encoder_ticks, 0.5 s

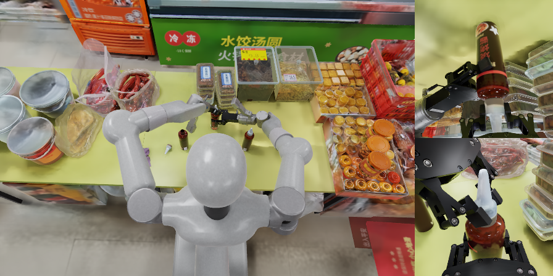R joints 70 18 -116 -33 95 -26 56, 584 -4 111, 22 94 -25, 97 -23 0, 49. L joints -103 20 119 -78 63 -30 -10, 582 1 179, 47 -40 -78, 65 76 -1, 27. Camera -186 31 1258, 48 1 -88, 3 -100 1
2847,2250,724,1674,3125,1752,2681,49,880,2278,3401,1166,2765,1702,1933,27

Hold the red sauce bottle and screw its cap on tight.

2847,2252,724,1672,3125,1752,2682,71,879,2276,3403,1163,2766,1699,1929,66
